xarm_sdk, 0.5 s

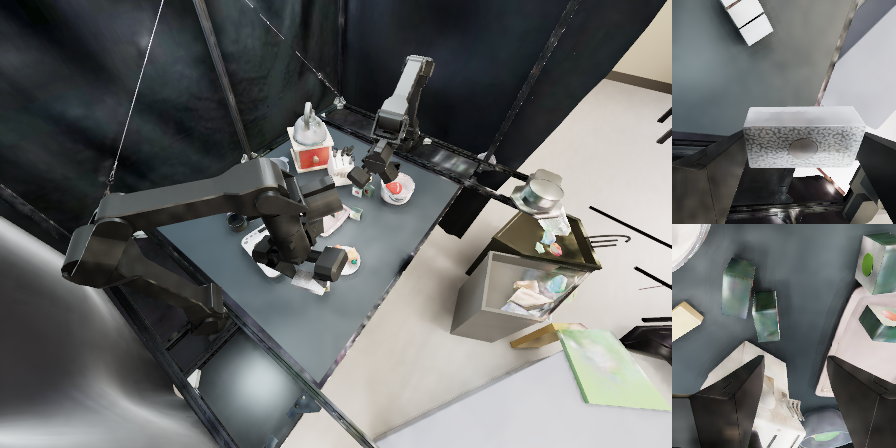R -22 -112 97, 37 9 -93, -9 99 6, 42. L -167 288 186, -29 2 -96, -92 -27 27, 66. Camera -358 434 676, 38 -48 -79, -78 -63 1
right.set_servo_cartesian([-21.9, -112.3, 96.7, 176.2, 22.0, -176.1])
right.set_gripper_position(411)
left.set_servo_cartesian([-167.4, 287.5, 186.0, 164.2, 5.8, -75.1])
left.set_gripper_position(648)

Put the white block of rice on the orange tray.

right.set_servo_cartesian([1.2, -131.2, 59.7, 179.8, 21.9, -177.4])
right.set_gripper_position(413)
left.set_servo_cartesian([-167.4, 287.6, 185.9, 164.1, 5.7, -75.2])
left.set_gripper_position(585)
